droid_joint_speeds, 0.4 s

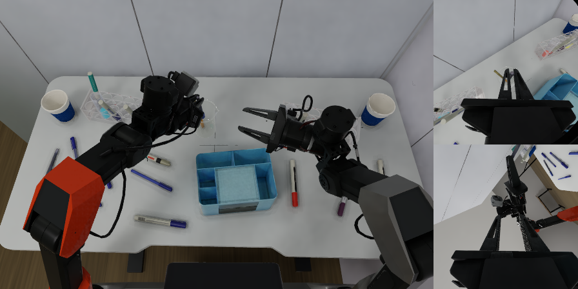R joints 20 107 -54 -52 51 137, 358 -57 276, 33 95 0, -67 23 -70, 34. L joints -30 117 -91 2 -3 6, 457 54 207, 76 -48 -43, -57 -82 -9, 8. Camera 5 -5 853, 45 1 -89, 1 -100 -1

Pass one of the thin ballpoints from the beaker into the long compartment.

[0.00, 0.00, 0.00, 0.00, 0.00, 0.00, 0.67, 0.02, -0.12, -0.32, 0.25, -0.13, -0.09, 1.00]
